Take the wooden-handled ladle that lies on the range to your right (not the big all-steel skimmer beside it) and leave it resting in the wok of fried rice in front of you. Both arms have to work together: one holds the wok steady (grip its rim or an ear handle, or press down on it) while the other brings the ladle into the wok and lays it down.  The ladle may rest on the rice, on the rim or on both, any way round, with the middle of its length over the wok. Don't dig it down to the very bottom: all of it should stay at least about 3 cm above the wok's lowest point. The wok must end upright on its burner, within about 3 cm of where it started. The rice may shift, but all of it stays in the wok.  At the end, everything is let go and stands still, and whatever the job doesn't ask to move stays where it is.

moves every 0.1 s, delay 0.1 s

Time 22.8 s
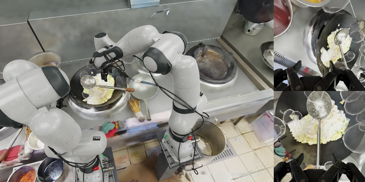C552 R450725452500600499528501596089e532606382 L389732407528587541548450572089e427593317

hold
hold
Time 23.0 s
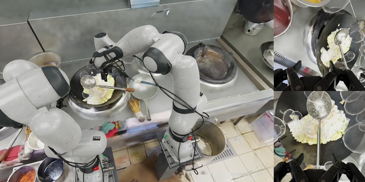C552 R450725452500600499528501596089e532606382 L389732407528587541548450572089e427593317

hold
hold
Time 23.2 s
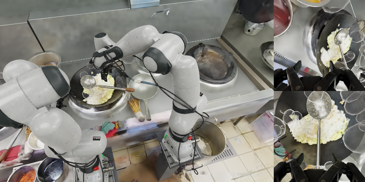C552 R450725452500600499528501596089e532606382 L389732407528587541548450572089e427593317

hold
hold
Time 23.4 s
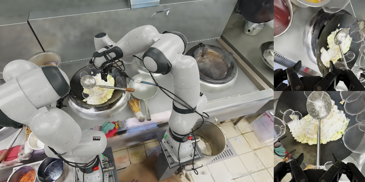C552 R450725452500600499528501596089e532606382 L389732407528587541548450572089e427593317

done
